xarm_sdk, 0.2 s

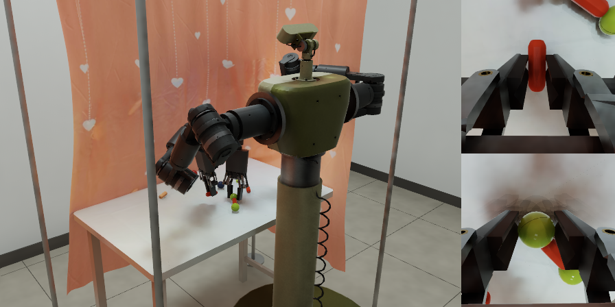R 354 -2 27, -9 15 -98, -94 -34 4, 33. L 386 98 69, -2 -21 -98, -99 11 -1, 16. Camera -988 1149 863, 72 -60 -34, -64 -77 0
right.set_servo_cartesian([353.9, -2.2, 26.6, 177.8, 9.9, -70.5])
right.set_gripper_position(361)
left.set_servo_cartesian([385.7, 98.0, 68.9, -179.6, -12.0, -96.6])
left.set_gripper_position(180)

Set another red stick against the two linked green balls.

right.set_servo_cartesian([348.7, -0.4, 24.8, 177.9, 10.6, -69.9])
right.set_gripper_position(277)
left.set_servo_cartesian([374.0, 80.2, 47.4, -179.9, -12.9, -104.9])
left.set_gripper_position(18)
